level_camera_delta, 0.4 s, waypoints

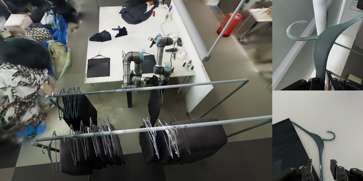R 304 1789 2022, -38 91 19, 39 -3 92, 41. L 287 1224 843, 93 -27 -26, 13 88 -46, 16. Camera 2014, 2 86 51, 100 -2 0

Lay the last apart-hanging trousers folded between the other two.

R500500500500500500499 L331491518500557500484
